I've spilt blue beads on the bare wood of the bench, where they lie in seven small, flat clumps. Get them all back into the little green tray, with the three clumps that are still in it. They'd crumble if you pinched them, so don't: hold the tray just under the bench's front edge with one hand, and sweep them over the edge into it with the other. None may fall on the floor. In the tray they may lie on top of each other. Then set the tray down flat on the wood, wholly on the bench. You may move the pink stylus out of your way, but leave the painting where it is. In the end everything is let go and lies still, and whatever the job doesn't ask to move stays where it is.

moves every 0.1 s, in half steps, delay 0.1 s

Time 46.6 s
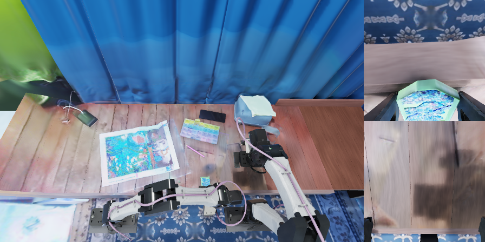C558 R581713328499598522600500502089 L537747306492591540400494496046

L519494539490508487490
L518498516491508488490
L518502503493506490490
L513504500494504491490
L514506498494502491490
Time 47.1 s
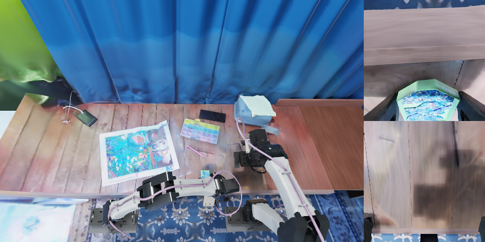C558 R581713328499598522600500502089 L537747311495592539400495498046

L514506498494502491490
L514506498493502492490
L514506498493502492490
L511506498493502492490
L511506498493502492490
L511506498493502492490
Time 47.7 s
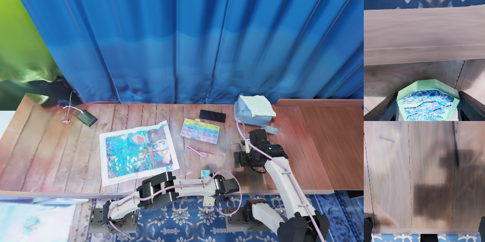C558 R581713328499598522600500502089 L538747311496592539400496499046

L510506497495500494490
L508504496496500495490
L505504496
L501504496
L500504497
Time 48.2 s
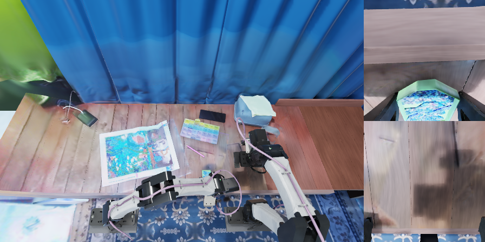C558 R581713328499598522600500502089 L539747311499593538400499499046

L498504496
L498504496
L498504496
L498504496
L500504497
L500504497
L500504497
L500504497
L500502497499500502521
L500502497499500502521
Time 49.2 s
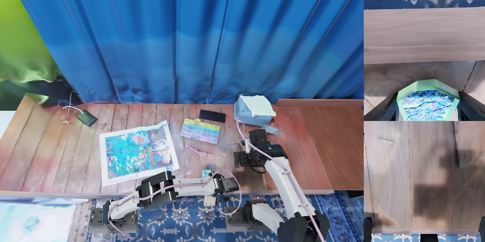C558 R581713328499598522600500502089 L539747311499593537400499499051

L498502499499500502515
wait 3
L499490502
L499478502
L499448494
L498420489
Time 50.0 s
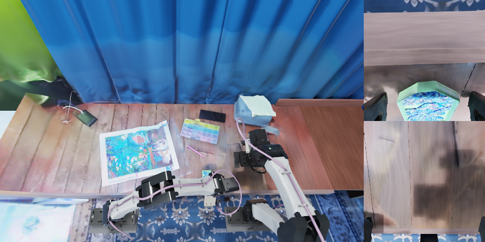C558 R581713328499598522600500502089 L539746310499594534400499499066

L499392484
L498374483507500500500
L496380482508500499500
L494388485508498499500
L489410494508498499500
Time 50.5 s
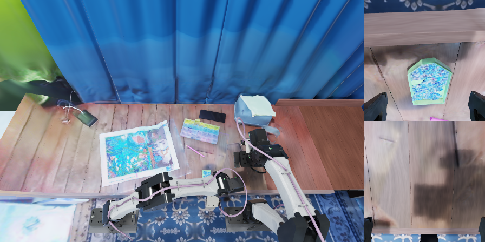C558 R581713328499598522600500502089 L540736306497594533400497500066

L488430503510498497500
L488442506510498497500
L492444507509498494500
L494446508509498494500
L495446506509498494500
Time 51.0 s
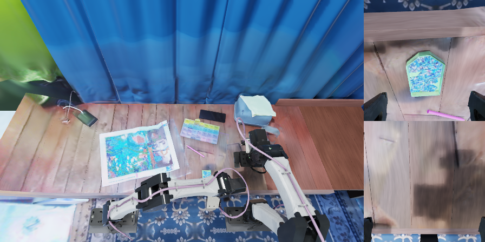C558 R581713328499598522600500502089 L539733306496594533400496499066

L498452506509500494500
L500466507508500496500
L502484507506500499500
L504496505
L502502504
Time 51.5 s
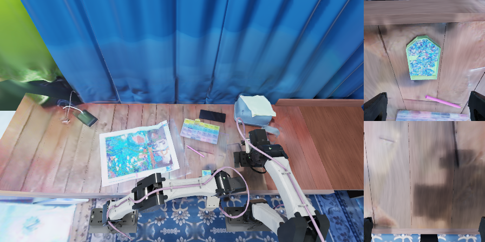C558 R581713328499598522600500502089 L539726307499593536400499499066

L502508501
L500510500
L500510500
L500510500
L500510500
L500510500
L500510500
L500510500
L500508500
L500508500
L500506500
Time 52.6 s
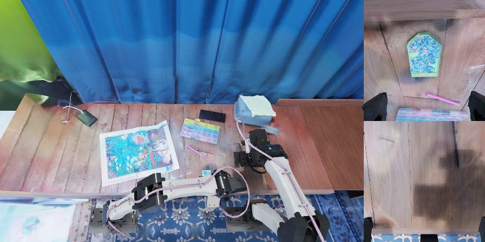C558 R581713328499598522600500502089 L539726307498593536400499499066

hold
hold
hold
hold
hold
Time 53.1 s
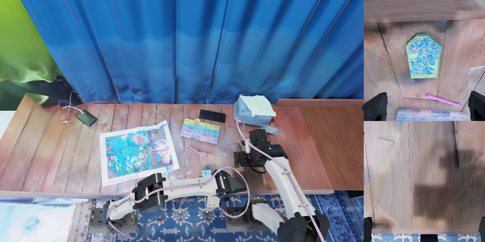C558 R581713328499598522600500502089 L539726307498593536400498499066

hold
hold
hold
hold
hold
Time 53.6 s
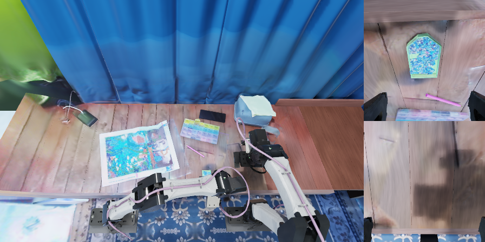C558 R581713328499598522600500502089 L539726307498593536400498499066

done
